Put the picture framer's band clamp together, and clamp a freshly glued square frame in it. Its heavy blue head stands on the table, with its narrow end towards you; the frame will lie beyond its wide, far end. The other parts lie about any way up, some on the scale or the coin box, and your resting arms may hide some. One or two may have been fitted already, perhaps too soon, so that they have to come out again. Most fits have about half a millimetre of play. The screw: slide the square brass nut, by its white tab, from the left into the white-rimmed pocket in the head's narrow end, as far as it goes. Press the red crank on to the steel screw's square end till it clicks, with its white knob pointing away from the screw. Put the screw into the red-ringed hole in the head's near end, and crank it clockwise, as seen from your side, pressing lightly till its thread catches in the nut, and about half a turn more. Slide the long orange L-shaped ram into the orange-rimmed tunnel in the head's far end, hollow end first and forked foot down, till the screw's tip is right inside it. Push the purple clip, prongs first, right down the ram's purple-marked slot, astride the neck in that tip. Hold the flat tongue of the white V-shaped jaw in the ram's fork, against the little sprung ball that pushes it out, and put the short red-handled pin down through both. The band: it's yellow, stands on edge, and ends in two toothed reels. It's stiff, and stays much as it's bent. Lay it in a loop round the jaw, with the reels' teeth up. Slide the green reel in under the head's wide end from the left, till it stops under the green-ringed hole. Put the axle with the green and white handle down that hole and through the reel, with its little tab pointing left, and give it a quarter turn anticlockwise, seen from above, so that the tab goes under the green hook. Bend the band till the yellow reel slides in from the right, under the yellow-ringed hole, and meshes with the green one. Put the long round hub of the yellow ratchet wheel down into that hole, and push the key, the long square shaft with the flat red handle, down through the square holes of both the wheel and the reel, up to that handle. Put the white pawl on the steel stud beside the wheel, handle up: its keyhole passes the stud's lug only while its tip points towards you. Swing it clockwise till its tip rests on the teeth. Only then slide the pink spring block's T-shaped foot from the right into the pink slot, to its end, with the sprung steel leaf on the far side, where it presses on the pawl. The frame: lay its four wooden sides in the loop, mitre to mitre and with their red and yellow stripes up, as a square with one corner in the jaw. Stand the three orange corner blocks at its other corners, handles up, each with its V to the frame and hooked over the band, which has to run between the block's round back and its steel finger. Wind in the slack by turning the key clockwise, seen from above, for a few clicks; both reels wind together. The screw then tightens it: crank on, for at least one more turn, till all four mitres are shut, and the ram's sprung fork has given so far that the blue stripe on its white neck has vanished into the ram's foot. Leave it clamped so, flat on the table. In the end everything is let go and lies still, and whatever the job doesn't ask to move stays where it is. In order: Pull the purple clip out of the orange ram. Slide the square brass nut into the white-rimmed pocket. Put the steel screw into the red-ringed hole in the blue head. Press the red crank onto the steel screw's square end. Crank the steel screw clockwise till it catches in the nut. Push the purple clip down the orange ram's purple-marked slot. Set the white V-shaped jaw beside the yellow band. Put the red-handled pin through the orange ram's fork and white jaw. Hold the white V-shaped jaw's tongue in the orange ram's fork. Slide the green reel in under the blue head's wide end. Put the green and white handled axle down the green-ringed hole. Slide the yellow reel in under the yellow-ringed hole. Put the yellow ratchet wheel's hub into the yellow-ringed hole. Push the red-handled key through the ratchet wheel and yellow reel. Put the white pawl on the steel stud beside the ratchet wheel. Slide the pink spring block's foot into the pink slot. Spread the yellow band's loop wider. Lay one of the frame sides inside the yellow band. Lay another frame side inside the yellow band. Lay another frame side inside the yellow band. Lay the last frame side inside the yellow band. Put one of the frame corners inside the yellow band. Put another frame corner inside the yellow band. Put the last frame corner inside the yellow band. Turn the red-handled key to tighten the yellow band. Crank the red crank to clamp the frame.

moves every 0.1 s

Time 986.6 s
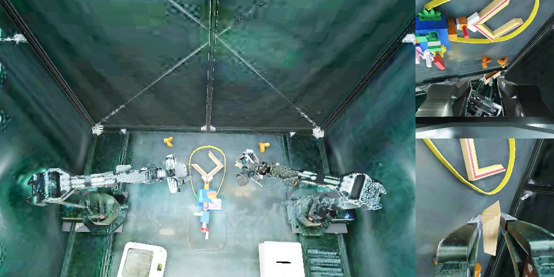C564 R541778357444571542463433564017 L490763340578557527486475596034

R463477505495504523490 L522522512502505486505
R463476504494504524490 L519522510501506486505
R464477502493504524490 L515521507500506486500
R465477501492503523490 L511521505499507487500
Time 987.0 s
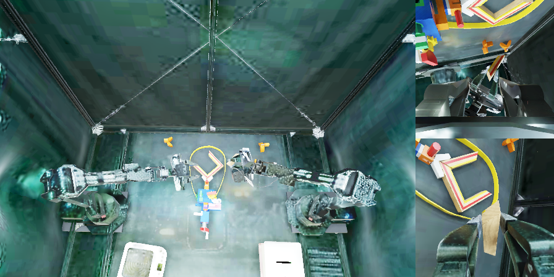C564 R532774356431561539479432571017 L497766343588542522488475596039

R466477499491502523490 L507519501498507486500
R467478497491500522490 L504518499497508486500
R468479495490499521490 L500517496495508486500
R470479494489499521490 L497516495494508486500
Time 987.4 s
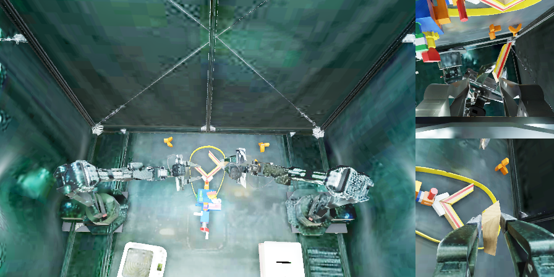C564 R521771354418548531498442582017 L499769342597523511494479598039

R471480492489498521490 L493513494493508485500
R473480492488498520490 L490511492492508485500
R475481491488497520490 L488510492492507487500
R477481491487496519490 L487508494493506489500
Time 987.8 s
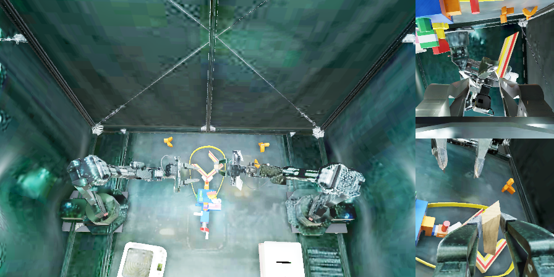C564 R514769349409535522506458590017 L497770339600504501500487599039

R479482490487496519490 L490509496495504494500
R480483490487496518490 L494510498496501499500
R482484490487496518490 L496511499497500502500
R485485491487496516490 L497510499497500502500
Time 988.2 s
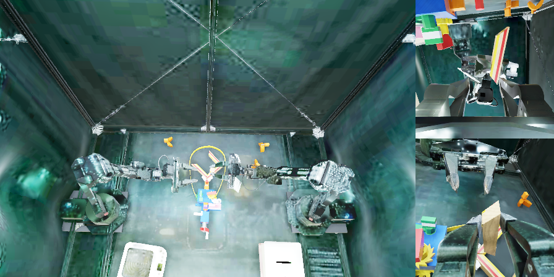C564 R509769345404523513507474596017 L496769339600499499501489599039

R489485494491497513490 L497510499498500502500
R491486496493497512490 L497510499498500502500
R492486497493497511490 L497510499498500502500
R492488496492497511490 L497510499498500502500
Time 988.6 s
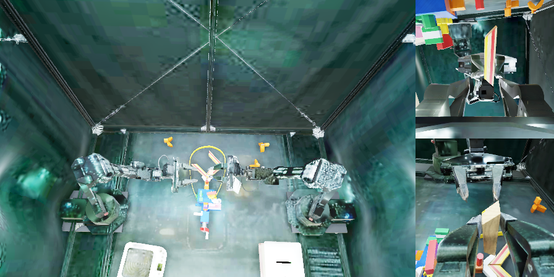C564 R507769341401513506505489599017 L496769339600499499501489599039

R493487498494498510490 L497510499498500502500
R493487498494498511490 L497510499497500502500
R493487498492498512490 L497511499497500502500
R494488500495498509490 L497510499498500502500
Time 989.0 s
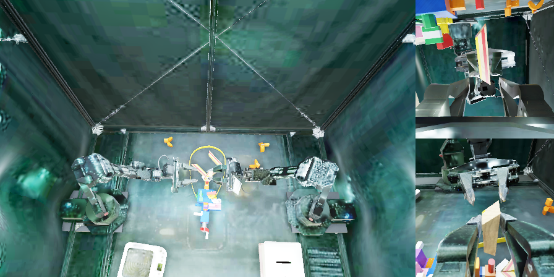C564 R506770339400506503503498600017 L496769339600499499501489599039

R496487502498499506490 L497510499498500502500
R497486504501500505490 L497510499498500503500
R497486505501500504490 L497511499498500503500
R497487505502500504490 L497510499498500502500
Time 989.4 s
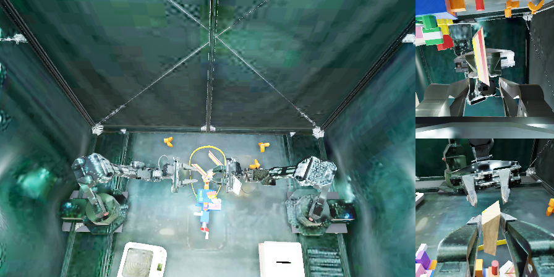C564 R506770339400504502502501600017 L496770339600499499501489599039

R497487505502501504490 L497509499
R497487506502501504490 L497509499498500502500
R497486505502501504490 L497510499498500502500
R497486505502501504490 L497510500498500502500
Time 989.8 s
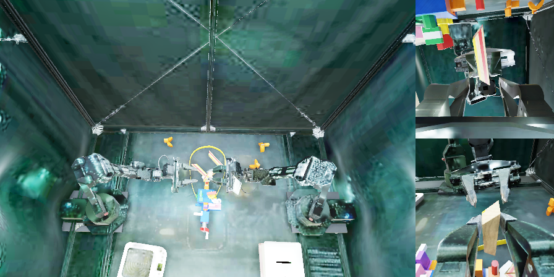C564 R506770339400504502502502600017 L496769339600499498501489599039

R497487505502500504490 L497510499498500502500
R497487504502500504490 L497510500498500502500
R497487505502500504490 L497510500498500502500
R497487505502501504490 L497510500498500502500
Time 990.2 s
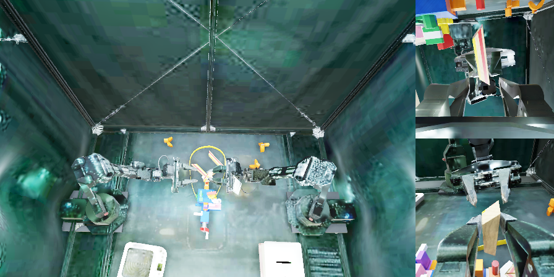C564 R506770339400503502502502600017 L496769339600499498502489599039

R497487505502501504490 L497510500497500502500
R497486505502501504490 L497510500497500502500
R497487504502500504490 L497510501498500502500
R497487504502500504490 L497510501498500502500
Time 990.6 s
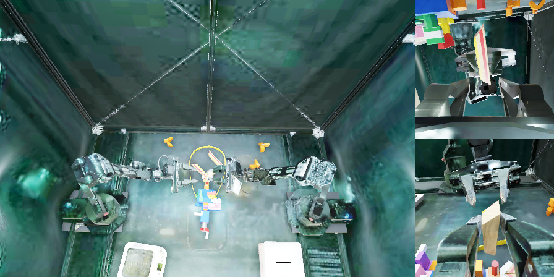C564 R506770339400503502502502600017 L496769338600499498502489599039

R497487504502500504490 L497510501498499503500
R497487505502500504490 L497510501498499502500
R497486505502500503490 L497510501498499502500
R497486505502501504490 L497509500
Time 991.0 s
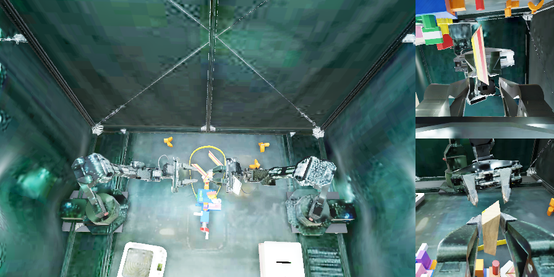C564 R505770339400503501501502600017 L496769339600499499501489599039

R497486506502501504490 L497509499
R497485505502501504490 L497509499
R497486505502500504490 L497510499498500502500
R497485505502500504490 L498510499
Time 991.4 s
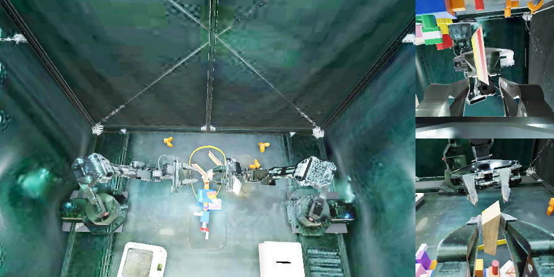C564 R505770339400504502502502600017 L496769339600499499501490599039

R497486505502501504490 L497509499
R497485506502501504490 L497510499498500502500
R497486506502501504490 L497510499498500502500
R497485505502500504490 L497510499498500502500
R497485505502500504490 L497510499498500502500
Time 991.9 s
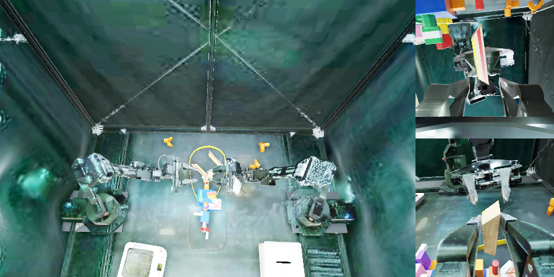C564 R505770339400504502502502600017 L496769339600499499501490599039

R497486505502501504490 L497514498498500503500
R497486506502501504490 L496516498498500503500
R497485505502501504490 L495517498
R497485505502500504490 L496515498
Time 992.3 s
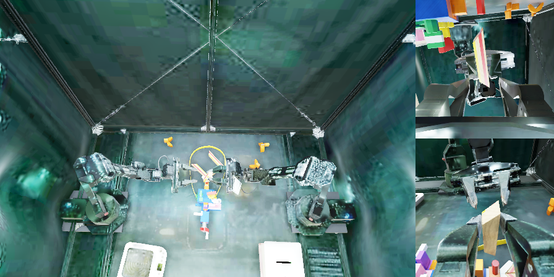C564 R505770339400504502502502600018 L496771339600499499501490599039

R497485505502500504490 L496512499
R497486505502501504490 L498506500
R497486506502501504490 L499502500
R497485505502501504490
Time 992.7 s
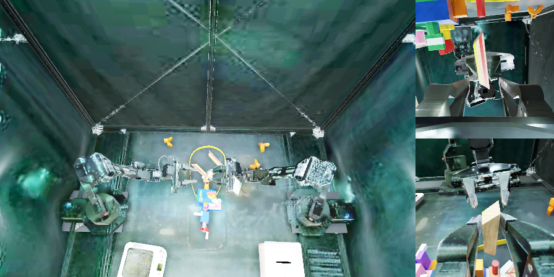C564 R505770339400504502502502600018 L495771339600501499501490600039

R497486505502500504490
R497485505502500504490 L499503499
R497486505502501504490 L499503499
R497486506502501504490 L499503499
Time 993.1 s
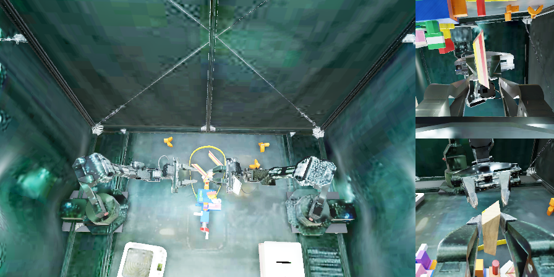C564 R505770339400504502502502600018 L495771339600501499501491600039

R497486505502501504490 L499503500
R497486505502500504490 L499503500
R497486505502500504490 L499503500
R497486505502501504490 L499503500
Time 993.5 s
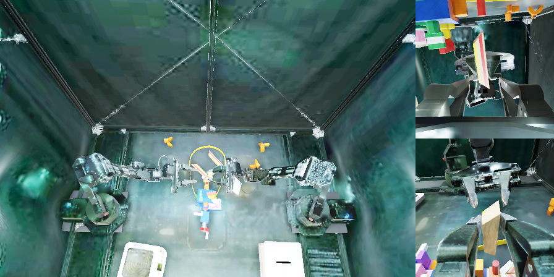C564 R505770339400504502502502600018 L495771339600501499501491600039

R497486506502501504490 L499503500
R497486505502501504490 L499503500
R497486505502500504490 L499503500
R497486505502500504490 L499503500
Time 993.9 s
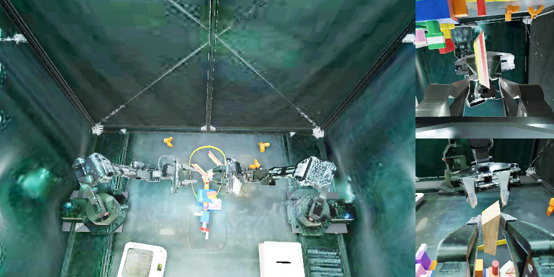C564 R505770339400504502502502600018 L495771339600501499501491600039

R497486505503500504490 L505506499499500499500
R497486506502501504490 L510509497498501498500
R497486506502501504490 L515510496498501497500
R497486506502501504490 L518509495499501497500
